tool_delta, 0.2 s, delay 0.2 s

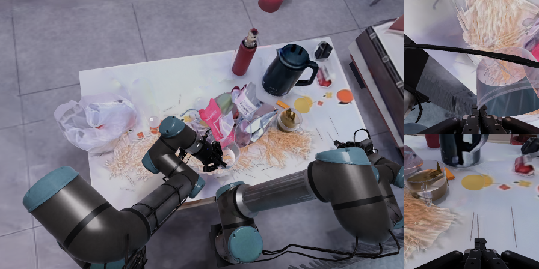R 711 1171 375, -31 71 63, 90 0 44, 1. L 174 1088 250, 67 71 -23, 34 -1 94, 4. Camera 1236, 8 94 32, 100 -9 0

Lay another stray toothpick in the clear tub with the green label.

R578419460480477525499 L500500500500500500496
